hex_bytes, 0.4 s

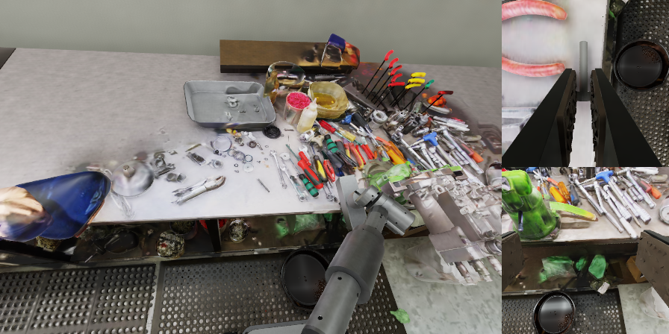R 760 436 87, -3 61 79, 100 0 4, 78. L 389 681 256, 32 91 26, 16 22 -96, 9. Camera 698, 8 86 50, 100 -10 0

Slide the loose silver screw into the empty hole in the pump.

80080080080080080003684C7DF7477FB7FC804FFF
